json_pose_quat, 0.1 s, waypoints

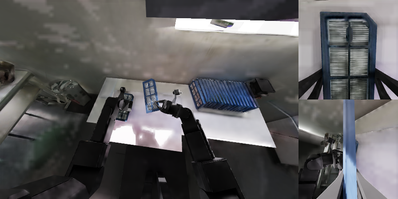R 458 7 144, 48 82 -32, 24 -47 -85, 17. L 483 224 40, 34 -3 -94, -13 -99 -1, 86. Base. Camera 218 26 634, 47 5 -88, 4 -100 -3
{"right": {"position": [0.458, 0.007, 0.144], "rotation": [0.514, -0.811, 0.031, -0.279], "gripper": 0.017}, "left": {"position": [0.483, 0.224, 0.040], "rotation": [0.006, 0.982, -0.068, 0.176], "gripper": 0.086}, "base": [0.000, 0.000, 0.000]}

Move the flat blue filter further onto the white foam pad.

{"right": {"rotation": [0.512, -0.811, 0.030, -0.283], "gripper": 0.000}, "left": {"position": [0.484, 0.224, 0.037], "rotation": [0.006, 0.981, -0.068, 0.179], "gripper": 0.072}, "base": [0.000, 0.000, -0.001]}
